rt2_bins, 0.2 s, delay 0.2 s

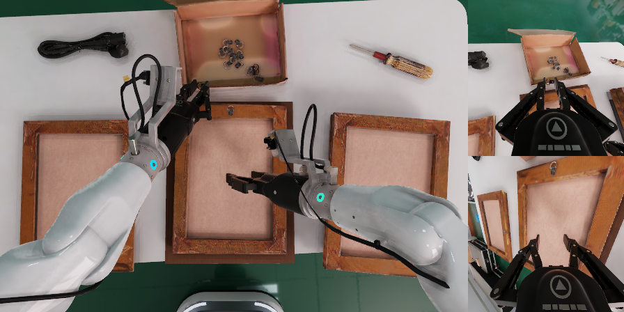R 458 -32 50, 15 49 -86, 9 -87 -49, 60. L 647 56 104, 65 -28 -71, -17 -96 22, 23. Camera 447 -6 856, 7 -1 -100, 0 -100 1

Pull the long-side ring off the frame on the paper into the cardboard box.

0 128 128 128 128 128 128 107 140 122 111 126 128 129 255
